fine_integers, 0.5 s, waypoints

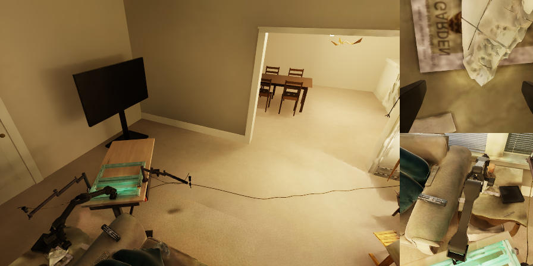R 445 -299 192, 12 -9 -99, -62 -78 0, 85. Camera 1518 727 1856, -86 8 -51, 10 100 0
44477,-29896,19168,29097,-10202,2177,8534

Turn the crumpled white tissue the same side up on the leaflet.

42219,-28605,17023,25625,-9758,8011,8599
